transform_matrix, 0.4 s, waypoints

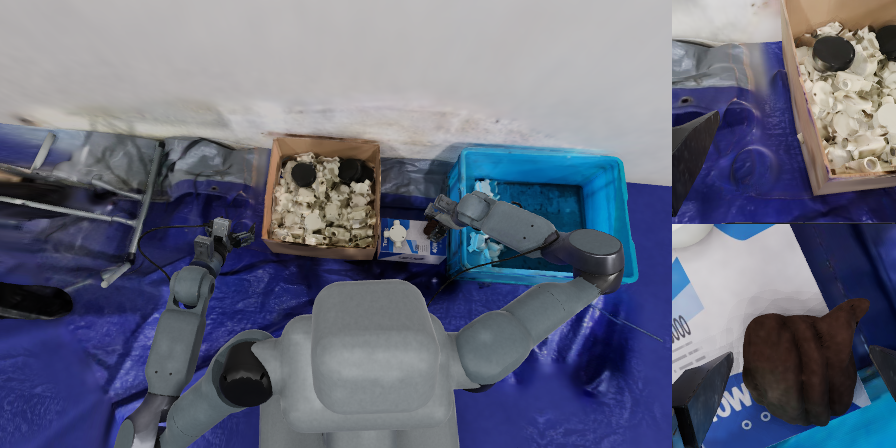R 425 -294 150, 11 19 -98, 87 -50 1, 84. L 413 334 361, 76 -21 -61, -25 -97 2, 101. Camera 19 40 1552, 30 0 -96, -4 -100 -1
right matrix: 0.484 0.868 0.112 0.425 0.848 -0.497 0.185 -0.294 0.216 0.005 -0.976 0.150; gripper: 0.084
left matrix: 0.598 -0.248 0.762 0.413 -0.134 -0.968 -0.211 0.334 0.790 0.024 -0.612 0.361; gripper: 0.101

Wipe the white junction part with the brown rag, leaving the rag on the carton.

right matrix: 0.485 0.868 0.109 0.424 0.850 -0.497 0.176 -0.295 0.207 0.007 -0.978 0.148; gripper: 0.043
